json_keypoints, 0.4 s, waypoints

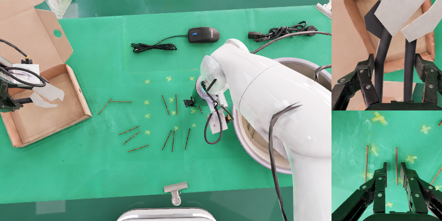R 424 -133 13, 0 -1 -100, -32 95 -1, 22. L 430 372 177, 2 4 -100, -99 -12 -2, 64. Camera 252 -20 953, 16 0 -99, -2 -100 0
{"right": {"points": [424.3, -132.2, 132.6, 431.1, -152.9, 12.8, 417.6, -113.3, 12.5]}, "left": {"points": [428.2, 366.6, 296.6, 388.6, 367.0, 175.8, 472.2, 376.9, 177.8]}}

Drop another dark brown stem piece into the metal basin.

{"right": {"points": [423.3, -128.6, 132.7, 429.9, -148.5, 12.7, 416.3, -108.9, 12.7]}, "left": {"points": [428.0, 366.8, 296.5, 409.0, 369.5, 176.1, 451.7, 374.6, 177.2]}}
